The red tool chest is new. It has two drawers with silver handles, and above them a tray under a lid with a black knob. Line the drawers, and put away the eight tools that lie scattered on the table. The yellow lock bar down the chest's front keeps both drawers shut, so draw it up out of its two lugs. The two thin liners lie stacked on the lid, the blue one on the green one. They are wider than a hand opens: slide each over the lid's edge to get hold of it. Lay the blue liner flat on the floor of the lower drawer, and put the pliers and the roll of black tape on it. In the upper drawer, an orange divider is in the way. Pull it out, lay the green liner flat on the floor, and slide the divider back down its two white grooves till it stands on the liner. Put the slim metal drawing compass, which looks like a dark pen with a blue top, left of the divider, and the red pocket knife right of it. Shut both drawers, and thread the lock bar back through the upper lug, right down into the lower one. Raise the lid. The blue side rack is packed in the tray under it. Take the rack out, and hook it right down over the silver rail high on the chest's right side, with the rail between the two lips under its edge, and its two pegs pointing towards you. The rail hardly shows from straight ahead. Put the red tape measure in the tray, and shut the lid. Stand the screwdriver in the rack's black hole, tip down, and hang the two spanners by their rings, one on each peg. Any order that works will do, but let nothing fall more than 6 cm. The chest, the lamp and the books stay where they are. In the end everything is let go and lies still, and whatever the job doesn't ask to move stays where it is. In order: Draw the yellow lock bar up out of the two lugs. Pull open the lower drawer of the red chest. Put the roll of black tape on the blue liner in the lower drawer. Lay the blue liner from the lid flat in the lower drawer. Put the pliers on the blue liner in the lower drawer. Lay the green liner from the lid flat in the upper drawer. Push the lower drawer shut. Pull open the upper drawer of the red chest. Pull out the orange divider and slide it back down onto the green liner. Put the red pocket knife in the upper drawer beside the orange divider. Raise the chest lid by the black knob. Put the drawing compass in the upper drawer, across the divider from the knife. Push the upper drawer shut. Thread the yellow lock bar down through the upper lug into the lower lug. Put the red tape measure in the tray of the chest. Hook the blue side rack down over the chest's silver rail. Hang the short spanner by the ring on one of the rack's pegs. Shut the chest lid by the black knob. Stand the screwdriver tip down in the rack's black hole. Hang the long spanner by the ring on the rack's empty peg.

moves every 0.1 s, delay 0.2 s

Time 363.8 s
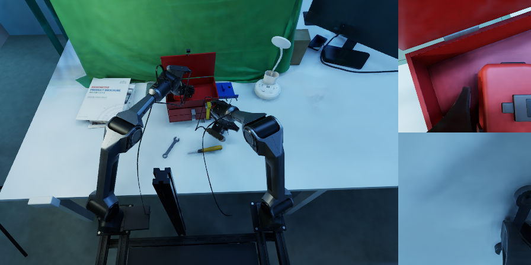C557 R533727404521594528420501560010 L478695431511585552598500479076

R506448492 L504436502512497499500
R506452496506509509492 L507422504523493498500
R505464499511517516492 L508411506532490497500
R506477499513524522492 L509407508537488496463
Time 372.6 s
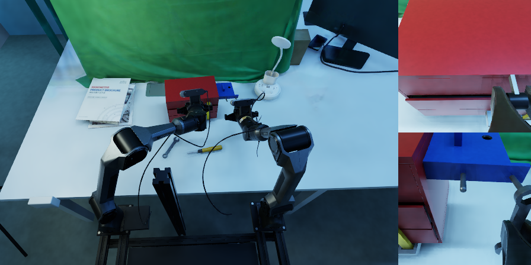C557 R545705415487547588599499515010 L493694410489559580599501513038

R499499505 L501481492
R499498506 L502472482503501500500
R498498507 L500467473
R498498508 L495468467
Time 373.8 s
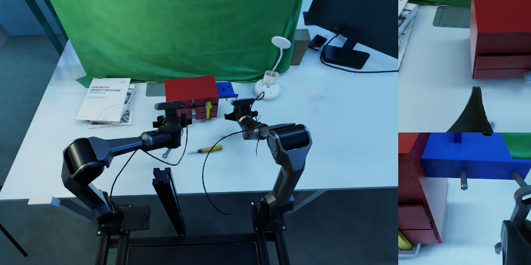C557 R545706416487547588599500514010 L466684385490561578599500513059

R499499502 L426498466499501501500
R499499502 L426500465498501501500
R499499502 L428501464
R499499502 L430501464497502501500
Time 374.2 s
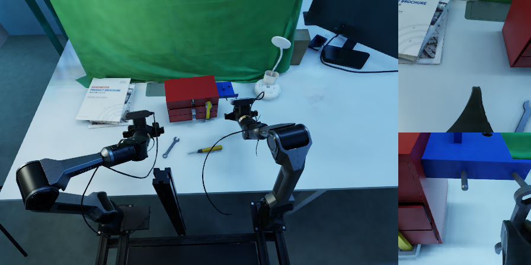C557 R545706416487547588599500514010 L441682373490562578599499514059

L443502470498502501500
L458502476498503502500
L474502484499503502500
L484502490499503502500
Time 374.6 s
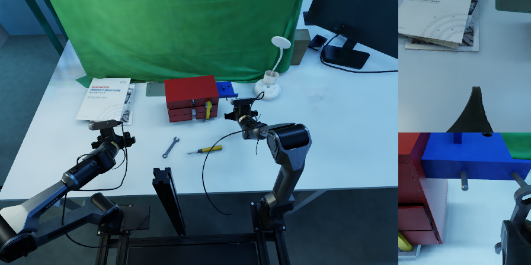C557 R545706417487546588599500514010 L419682361489564576599499515059

L493501495
L498501498
hold
hold
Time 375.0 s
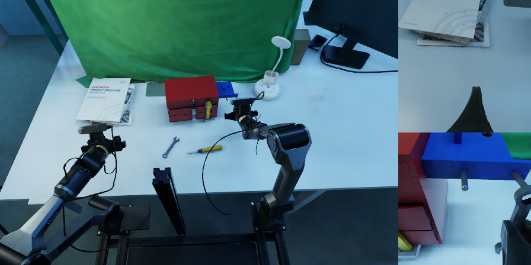C557 R545706417487546588599500514010 L416682359490565575599500514059

hold
hold
hold
hold
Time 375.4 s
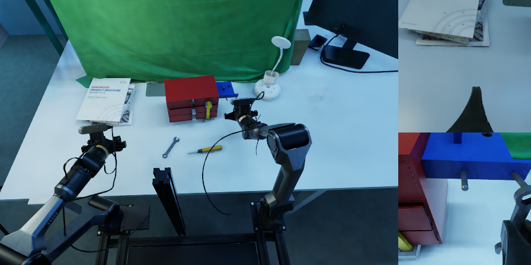C557 R545706417487546588599500514010 L416682359490565576599500513059

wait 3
R500496495
R501493490
R501495495
R500498500
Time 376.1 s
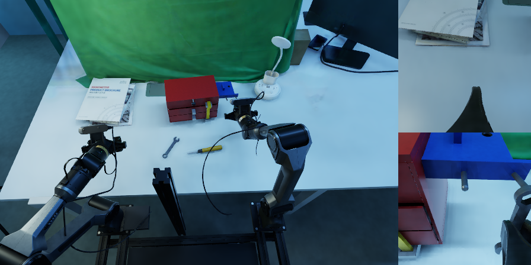C557 R545705416487546588599500514010 L416683359490565576599501513059

hold
hold
hold
hold
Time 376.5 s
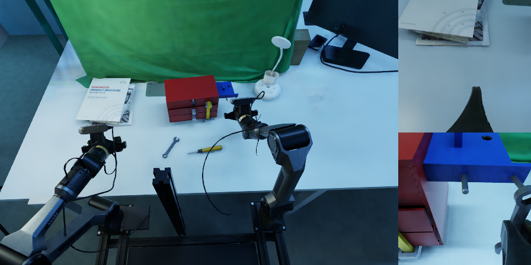C557 R544705417487546588599500514010 L416683359490565576599501513059

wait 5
R501499500
R501499501
R500499502
R500499503
R499499504
R499499505
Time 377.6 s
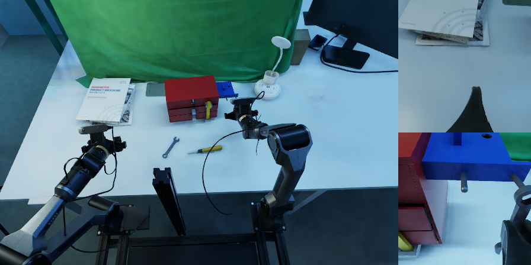C557 R545705416487547587599500515010 L416683359490565576599501513059

R499499505
R500500504
R500502503
R500502502
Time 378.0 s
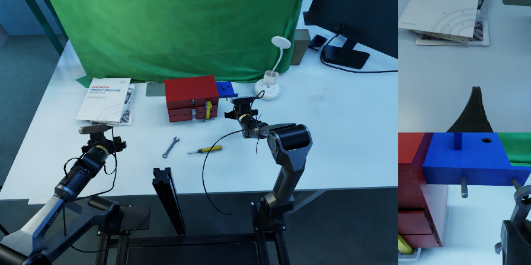C557 R545704417487546588599500515010 L416683359490565576599501513059

R499502502
R499502502
R500502502
hold
hold
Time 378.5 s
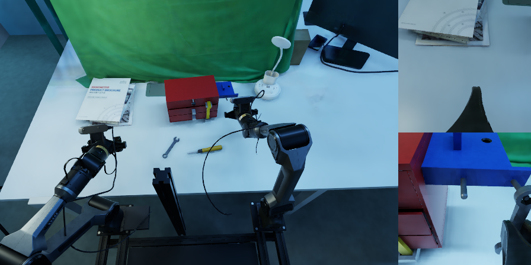C557 R545705418487546588599499515010 L416683359490565576599501513059

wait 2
R500501503
R499502506
R499502509
R498502509
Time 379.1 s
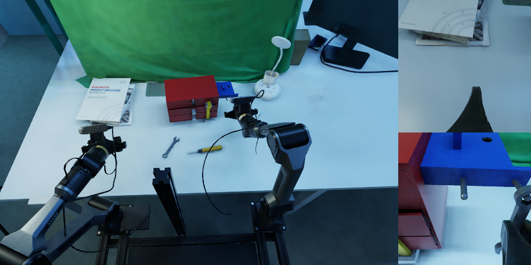C557 R544705419487546588599499515010 L416683359490565576599501513059

R499502506
R499501502
R500501500
hold
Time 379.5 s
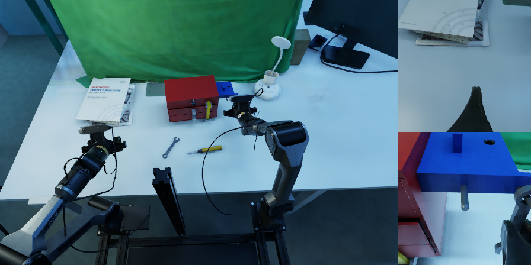C557 R544706421487546588599499515010 L416683359490565576599501513059

R500500500500500500517
R500500500500500500517
R500500500500500500512
hold
hold
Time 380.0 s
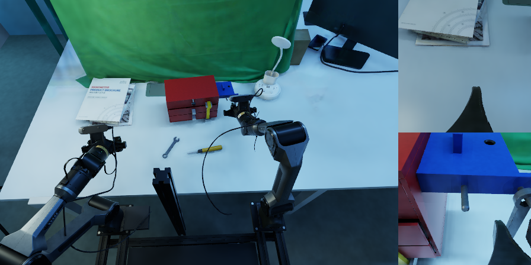C557 R544706421487546588599499515026 L416683359490565576599501513059

hold
hold
hold
hold
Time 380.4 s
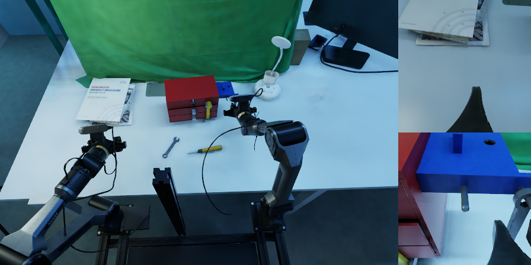C557 R544706421487546588599499515026 L416683359490565576599501513059

hold
hold
hold
hold
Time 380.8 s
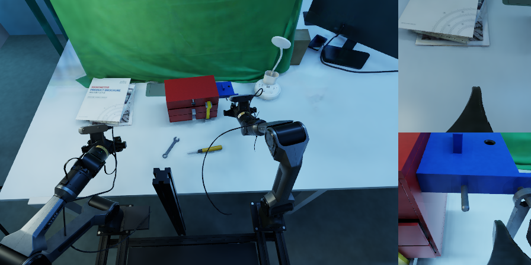C557 R544706421487546588599499515026 L416683359490565576599501513059

hold
hold
hold
hold
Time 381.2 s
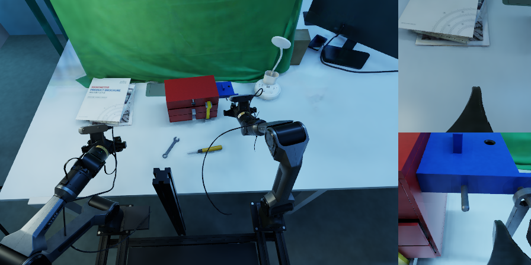C557 R544706421487546588599499515026 L416683359490565576599501513059

hold
hold
hold
hold
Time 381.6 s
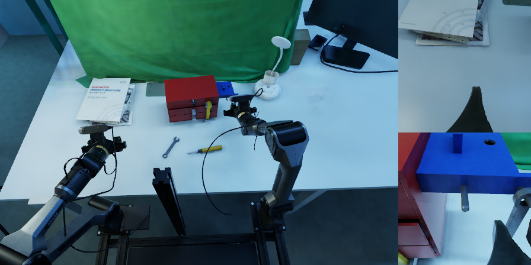C557 R544706421487546588599499515026 L416683359490565576599501513059

hold
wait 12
R501495489
R501491478
R496492468494502508500
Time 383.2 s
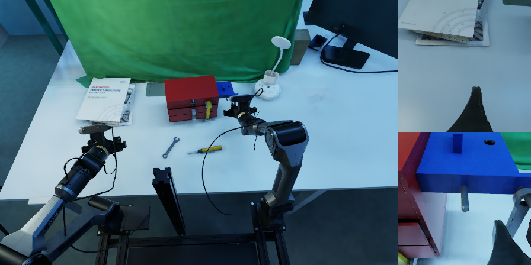C557 R544706421487546588599499515026 L416683359490565576599501513059

R491495465489505516500
R485503466483509525500
R481510468479511529500
R479513469476513530513
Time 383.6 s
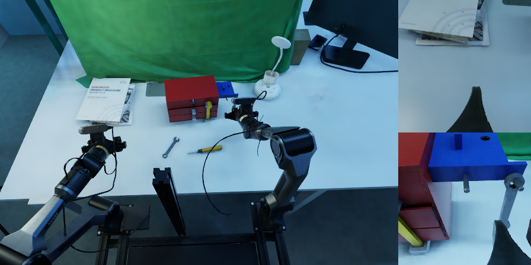C557 R543703411485552584599513510026 L416683359490565576599501513059

R479513469474514530513
R478511470474515528506
R477508472474517528500
R477507472474517526500
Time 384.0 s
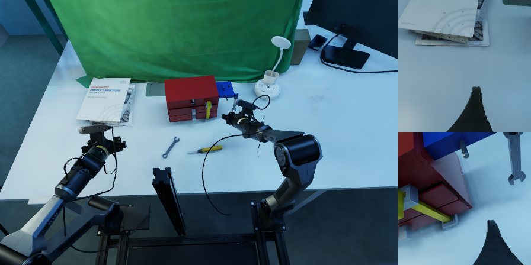C557 R537708400479569569590542485038 L416683359490565576599501513059

R476507472473518524500
R476507471471519522500
R476507471470520520500
R477508470469520517500
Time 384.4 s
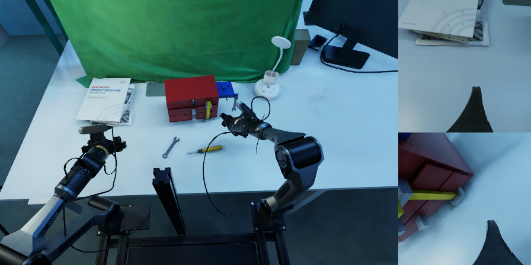C557 R530711391473582551570553452038 L416683359490565576599501513059

R478510470468520515500
R478511469467520513500
R477511468466520511500
R477510469466520508500
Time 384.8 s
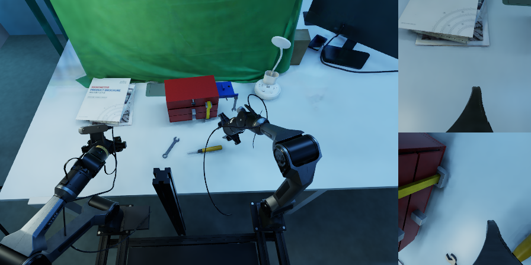C557 R524713381468592525544538418038 L416683359490565576599501513059

R478509469466519506500
R482507474472515504500
R485505478478511503500
R489502486487506502500
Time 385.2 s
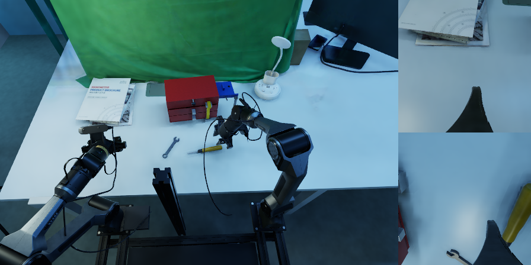C557 R519715375467594504525513404038 L416683359490565576599501513059

R492500491493502502500
R493499494496500501500
R494499494497500501500
R494499495497500501500
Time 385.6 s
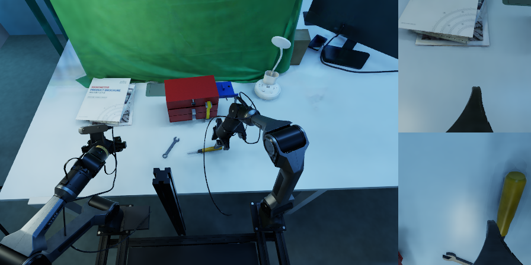C557 R517716372467594497520504402038 L416683359490565576599501513059

R495500495497500501500
R496500496
R497500497
R498500499
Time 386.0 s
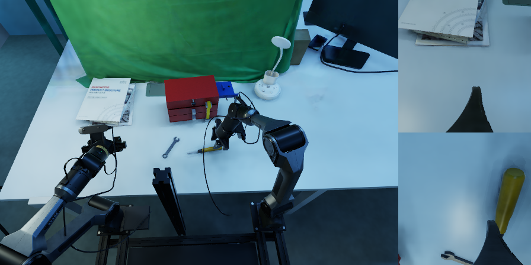C557 R516716371467594495520502402038 L416683359490565576599501513059

hold
hold
hold
hold
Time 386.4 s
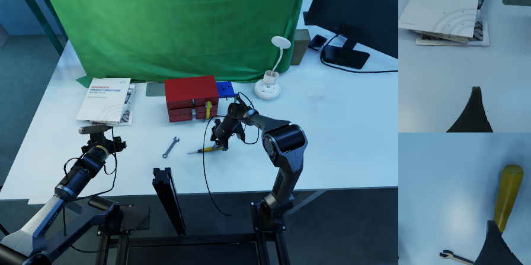C557 R516716371466594494520501402038 L416683359490565576599501513059

R499508499500499500500
R497516499500498500500
R498524500
R499529500
R501528500
R501524500
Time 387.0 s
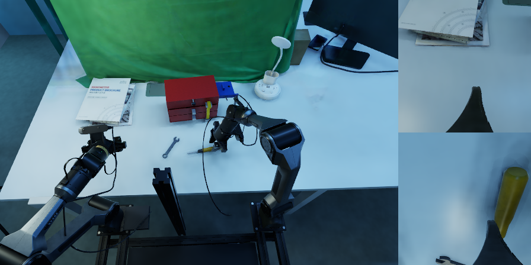C557 R515722370466594492521500402038 L416683359490565576599501513059

R502516501
R502509501
R502504500
R502503500
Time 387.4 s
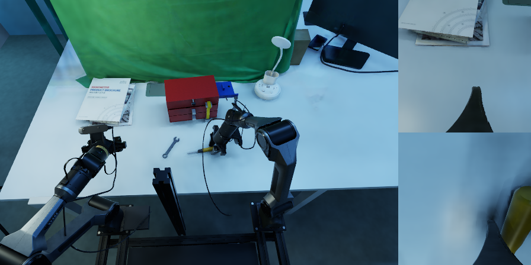C557 R515727370466594492522500402038 L416683359490565576599501513059

R502503500
R502503499
R502503499
R502503499
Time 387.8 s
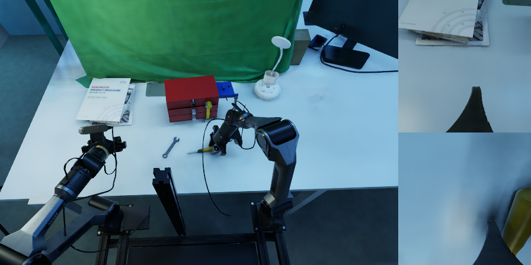C557 R515727371466594493522500402038 L416683359490565576599501513059

R502502499500500500463
R502502499500500500463
R502502499500500499478
R501502499500500499481
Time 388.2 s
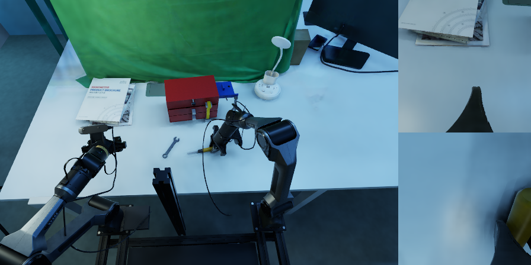C557 R515727371465594494522501402021 L416683359490565576599501513059

R501502499500500499481
R501502499500500499481
R501502499
R501502499
R501502499
R501502499
R501502499
R501502499
R501502499
R501502499
R503489500500501500490
R505477501500502500490
R505458503508495498490
R504443506517488496490
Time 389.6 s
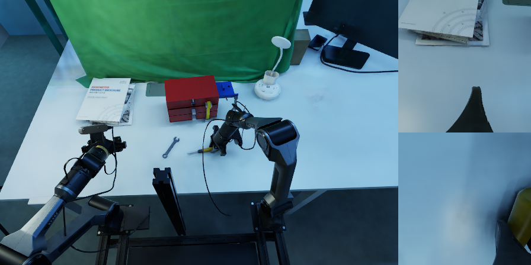C557 R515726370466594494521502402021 L416683359490565576599501513059

R503431511526482493490
R502427512530479492490
R503424513532479491490
R504422513533480491490
